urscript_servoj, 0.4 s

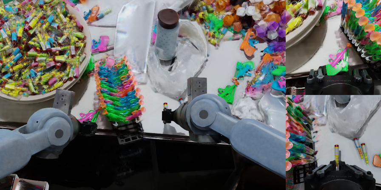R joints 27 59 -66 90 146 -26 53, 585 -5 42, 35 27 -89, 14 -96 -24, 8. L joints -42 -34 87 -105 -133 30 -44, 548 232 27, 43 -7 -90, -13 -99 1, 57. Camera 112 24 1093, 46 4 -89, 9 -100 0
servoj([0.4755, 1.0214, -1.1539, 1.5768, 2.5470, -0.4580, 0.9259]) # right
rq_move(234) # right
servoj([-0.7271, -0.5936, 1.5171, -1.8266, -2.3257, 0.5223, -0.7721]) # left
rq_move(114) # left

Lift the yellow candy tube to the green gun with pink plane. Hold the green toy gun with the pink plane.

servoj([0.4531, 0.9414, -1.1502, 1.6422, 2.4843, -0.4508, 0.8407]) # right
rq_move(255) # right
servoj([-0.7307, -0.4817, 1.5183, -1.9413, -2.2790, 0.4804, -0.7384]) # left
rq_move(216) # left
